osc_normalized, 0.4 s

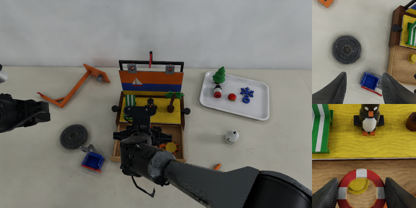R 378 26 75, 64 -2 -77, -2 -100 1, 53. L 318 274 236, 44 -15 -88, 13 -96 23, 42. Camera 91 -20 628, 58 2 -81, 4 -100 0

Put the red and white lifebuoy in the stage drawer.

[-0.024, 0.012, -0.119, -0.005, 0.000, 0.001, 0.02, 0.000, 0.000, 0.000, 0.000, 0.000, 0.000, 0.13]
